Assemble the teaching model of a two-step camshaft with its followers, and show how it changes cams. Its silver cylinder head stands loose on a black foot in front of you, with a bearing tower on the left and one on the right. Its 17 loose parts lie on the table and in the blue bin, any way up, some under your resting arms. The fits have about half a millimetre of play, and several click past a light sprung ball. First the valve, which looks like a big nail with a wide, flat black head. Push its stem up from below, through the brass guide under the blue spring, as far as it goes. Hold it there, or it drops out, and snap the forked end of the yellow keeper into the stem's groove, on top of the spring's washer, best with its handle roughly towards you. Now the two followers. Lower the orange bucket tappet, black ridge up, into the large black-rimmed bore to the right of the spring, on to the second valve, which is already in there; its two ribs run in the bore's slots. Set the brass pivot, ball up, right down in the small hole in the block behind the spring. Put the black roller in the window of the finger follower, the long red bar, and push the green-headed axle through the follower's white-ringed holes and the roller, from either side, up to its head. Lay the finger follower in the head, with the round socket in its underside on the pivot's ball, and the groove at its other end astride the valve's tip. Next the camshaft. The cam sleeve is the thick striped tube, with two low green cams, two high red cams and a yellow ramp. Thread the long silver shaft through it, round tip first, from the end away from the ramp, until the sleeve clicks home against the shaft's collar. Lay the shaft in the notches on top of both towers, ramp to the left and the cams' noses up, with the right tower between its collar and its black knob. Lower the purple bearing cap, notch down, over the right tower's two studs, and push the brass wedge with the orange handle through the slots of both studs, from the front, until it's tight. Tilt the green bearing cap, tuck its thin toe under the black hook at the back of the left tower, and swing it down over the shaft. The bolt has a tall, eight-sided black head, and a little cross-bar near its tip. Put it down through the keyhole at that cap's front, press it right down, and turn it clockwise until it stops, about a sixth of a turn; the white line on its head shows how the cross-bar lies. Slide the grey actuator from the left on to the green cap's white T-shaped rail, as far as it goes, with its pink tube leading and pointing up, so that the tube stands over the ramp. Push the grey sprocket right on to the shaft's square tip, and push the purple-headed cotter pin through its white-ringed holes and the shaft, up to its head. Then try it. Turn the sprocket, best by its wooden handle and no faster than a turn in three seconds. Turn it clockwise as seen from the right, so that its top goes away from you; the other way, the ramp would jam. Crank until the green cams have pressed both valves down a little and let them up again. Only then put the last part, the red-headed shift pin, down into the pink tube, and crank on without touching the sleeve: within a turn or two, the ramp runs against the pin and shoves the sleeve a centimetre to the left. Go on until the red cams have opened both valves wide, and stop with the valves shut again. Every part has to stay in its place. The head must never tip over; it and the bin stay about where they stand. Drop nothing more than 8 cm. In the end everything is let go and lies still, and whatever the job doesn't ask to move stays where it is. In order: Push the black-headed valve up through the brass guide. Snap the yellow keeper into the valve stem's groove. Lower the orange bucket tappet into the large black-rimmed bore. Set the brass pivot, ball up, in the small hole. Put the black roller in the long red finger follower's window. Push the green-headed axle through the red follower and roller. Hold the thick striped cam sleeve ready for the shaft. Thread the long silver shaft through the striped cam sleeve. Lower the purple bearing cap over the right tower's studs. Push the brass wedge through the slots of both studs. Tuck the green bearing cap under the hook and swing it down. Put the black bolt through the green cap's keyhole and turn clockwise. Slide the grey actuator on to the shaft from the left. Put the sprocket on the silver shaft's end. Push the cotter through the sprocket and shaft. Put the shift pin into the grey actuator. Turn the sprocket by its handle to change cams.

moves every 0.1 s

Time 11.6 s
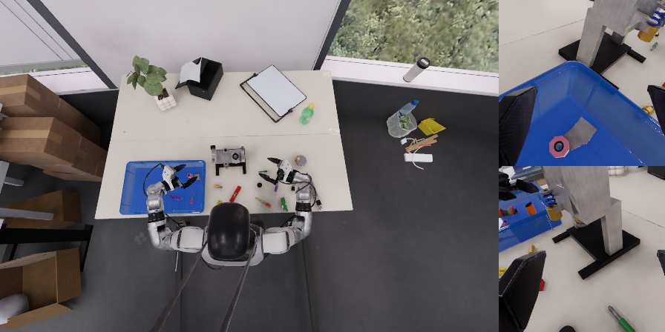C573 R520733322412519544547518586083e558728255 L439738316571535561570477432084e418726244

R502502498500502499460 L501492498504500499476
R504504495499505498460 L501484496508500499476
R511510490498513496473 L502466492516501498487
R517515486496520493492 L503452490522502496500
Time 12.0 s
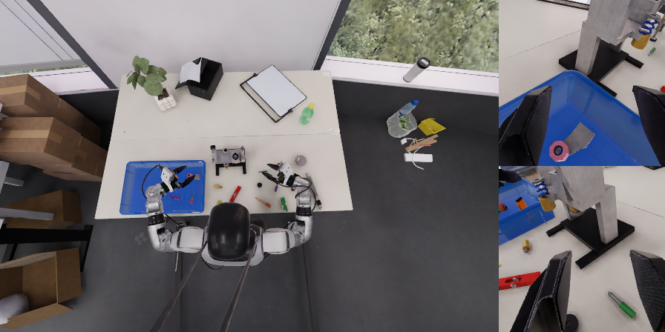C573 R522737319418525552556519580043e558729250 L439732314571528565570484430061e419726242

R522518486496527491500 L504446488525502495500
R525519489496531489500 L503447488524502496500
R526520495496533489500 L503459490518502497500
R528522500495533488500 L502470493513502497500
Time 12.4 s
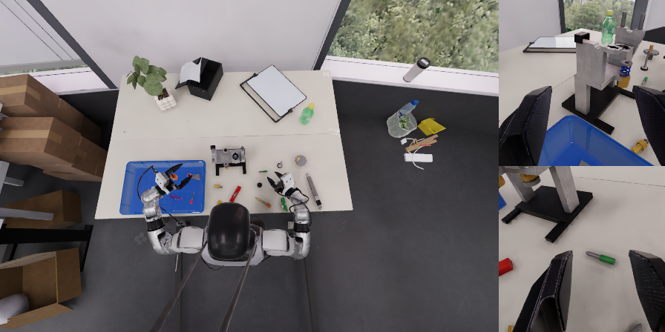C573 R531745315445537575583516553042e555732236 L440717311573509568568499427061e420728239

R528523507495532487500 L501485495507501498500
R528525510494531487500 L501492497503501498500
R523524513493528489500 L501496498
R520522514494525490500 L501498499
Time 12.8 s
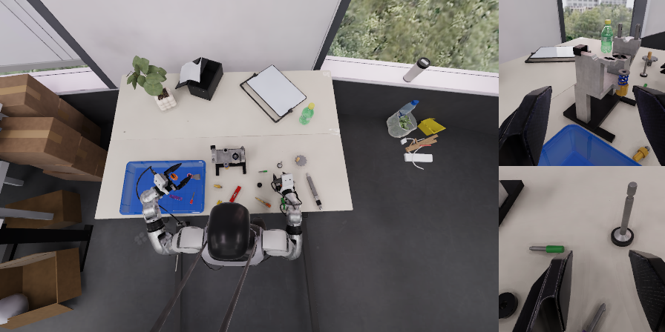C573 R540752320481546586598507518042e548736236 L440714310573506568568502427061e420728239

R515518511494518492500 L501499499
R511516508495513494500
R505511503496506496500
R501507500498502498500
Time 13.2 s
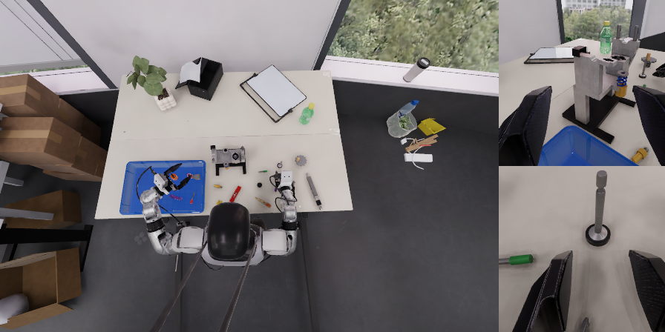C573 R543756323496550586600502503042e545739240 L440714310574505567567501426061e420728239

R499504498
R499502499
R499502499
R499503498
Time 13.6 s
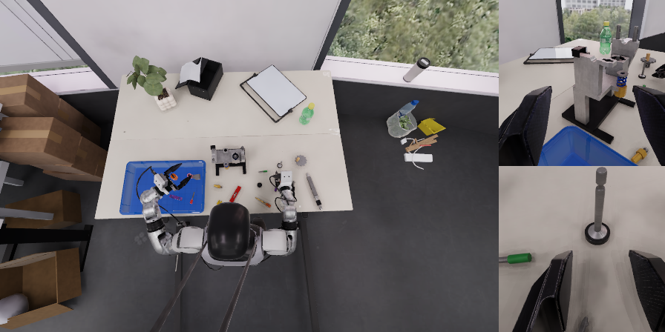C573 R543756323497551586600501503042e545739240 L440714310574505567567501426061e420728239

R499502499
hold
hold
hold
R500503506
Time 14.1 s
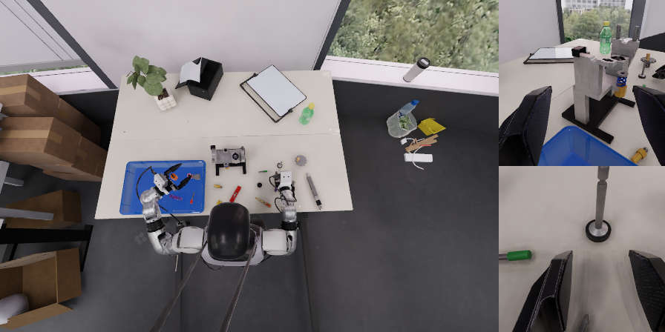C573 R543757323497551586600501504042e545739240 L440714310574505567567501426061e420728239

R500505512499501500500
R500507516498501500500
R500509516
R500512515
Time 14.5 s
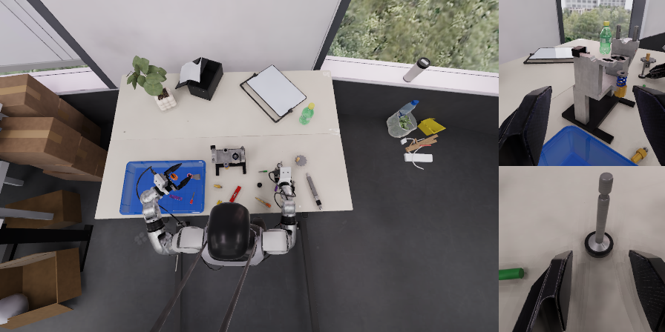C573 R543759328497553585600501503042e544739245 L440714310574505567567501426061e420728239

R500512516
R499510514
R498508511
R498505506
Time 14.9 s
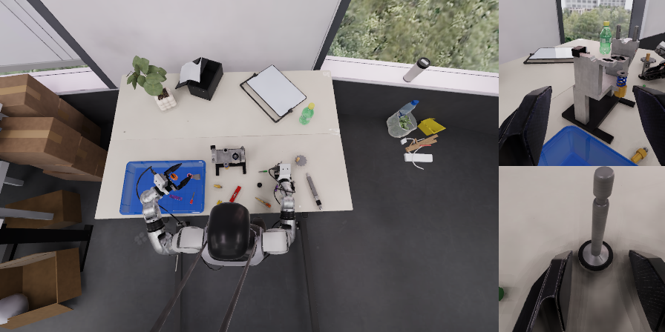C573 R544762332498553585600500502042e544739248 L440714310574505567567501426061e420728239

R498501503
R497500501500499501470
R497500501499499501470
R498500501499500501483
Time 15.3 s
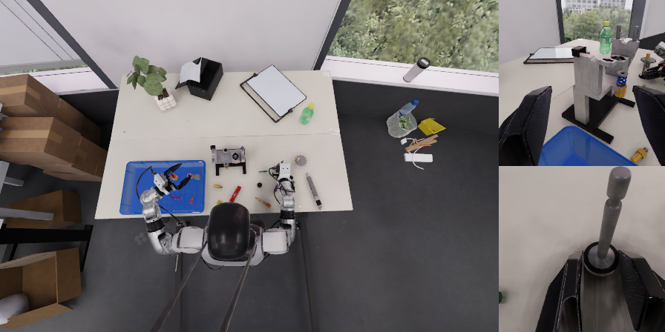C573 R544762333498553585600500502025e544739249 L440714310574505567567501426061e420728239

R498500501500500501487
R499500500500500501487
R499500500500500501487
R499495500
R500490500
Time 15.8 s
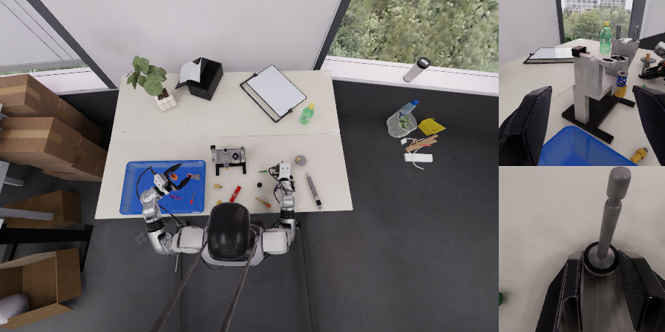C573 R544762333498554584600501503025e544739250 L440714310574505567567501426061e420728239

R500482500
R500474501
R501479501
R501489501
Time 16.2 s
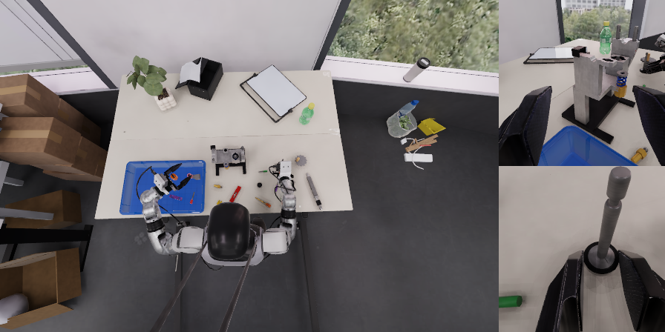C573 R543757333497554584600501503025e544738251 L440714310574505567567501426061e420728239

R501495501
R501496502
R501496502
R501495502
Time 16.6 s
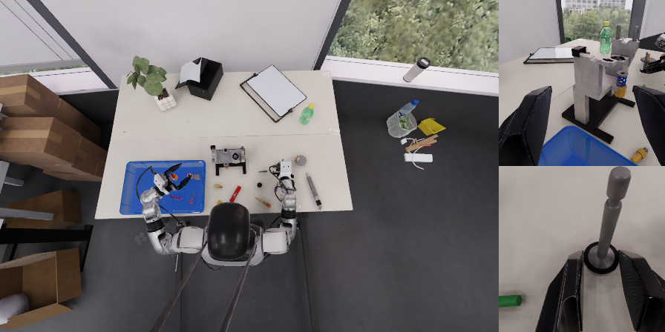C573 R543756333497555584600501503025e545738251 L440714310574505567567501426061e420728239

R500496501
R500497501
hold
hold
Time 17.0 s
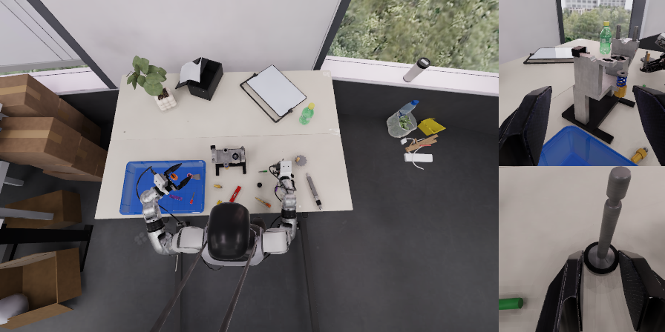C573 R543755333497554584600501503025e545738252 L440714310574505567567501426061e420728239

hold
hold
L506496505504504506465
L513493509507508511465
L526492513513515521478
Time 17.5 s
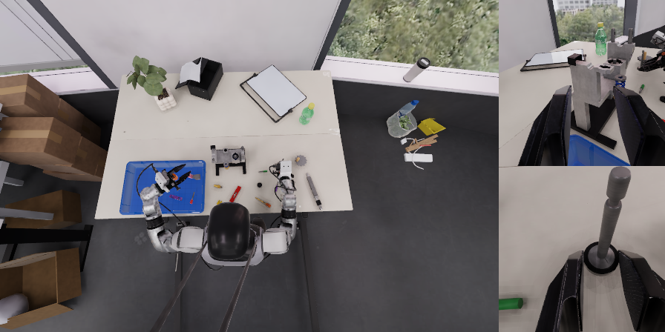C573 R543755333497554584600501503025e545738252 L443711312578506562562511422029e419727243

L536494514516521527500
L541498509520525532500
L542503503521527534500
L540511494522528534500
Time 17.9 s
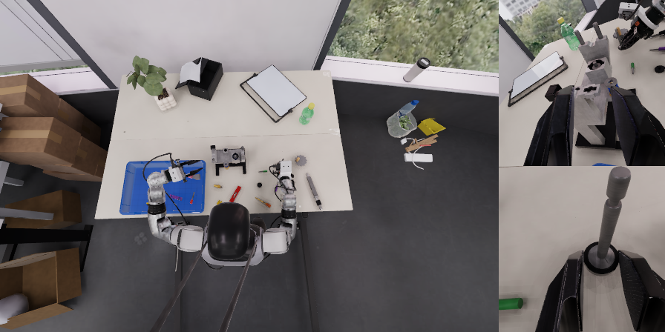C573 R543755333497554584600501503025e545738252 L458709314589523540525548416027e417722255

L537515488522529534500
L531522481522530533500e496483517
L527524478523531532500e495481515
L522530472523533531500
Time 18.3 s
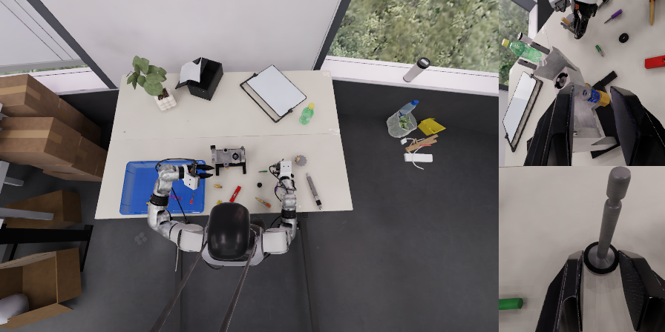C573 R543755333497554584600501503025e545738252 L468715307586549517474569433027e416717262

L519532470523534530500
L511536468524534530500
L506537467524534530500e496487504
L499540467523534530500e494485501
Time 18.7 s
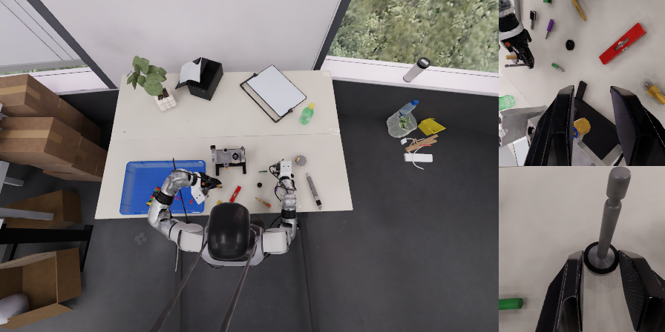C573 R543755333497554584600501503025e545738252 L472728295567574502429565472027e416715264

L494541466522535530500
L491542466520537529500
L485542468521537530500
L483538473518533527500e498494501
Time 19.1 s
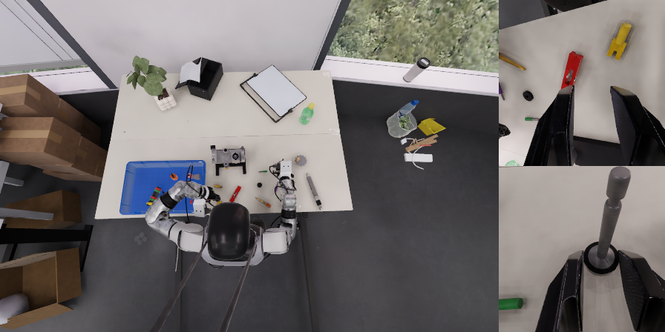C573 R543755333497554584600501503025e545738252 L468742283538592499410537521027e416713264

L482534476516530525500e498492501
L485525483512522519500
L491518487508517512500
L494510495505508507500
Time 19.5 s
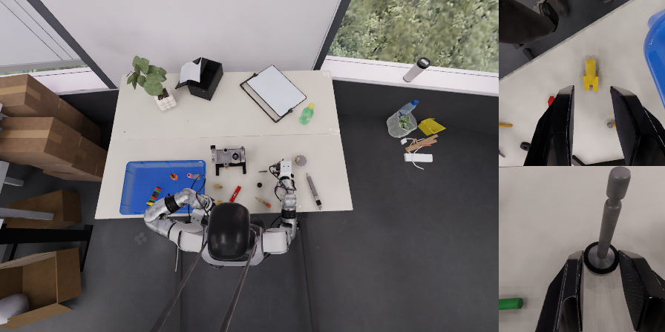C573 R543755333497554584600501503025e545738252 L463750277519598504413515548027e415712264

L497505498502504504500e500496502
L499502501e499495503
L499501502
hold
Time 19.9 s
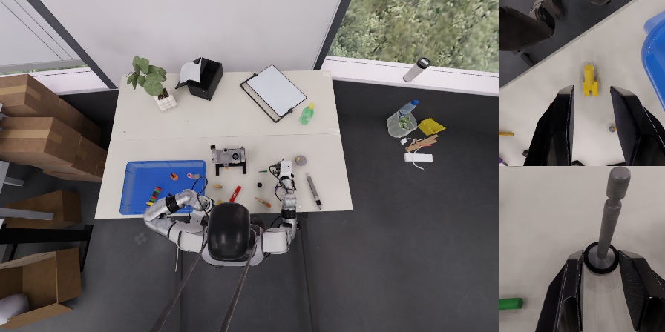C573 R543755333497554584600501503025e545738252 L463750276517598505414513550027e415711265

L499501502
hold
hold
hold
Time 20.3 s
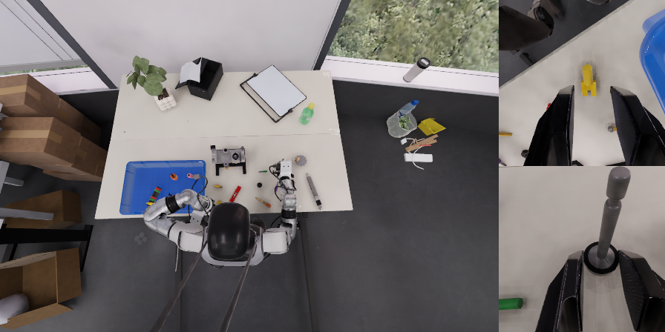C573 R543755333497554584600501503025e545738252 L463751277517598505414512550027e415711265

hold
hold
L504511502499498500500
L508523504497496501500
L508527503497497501500
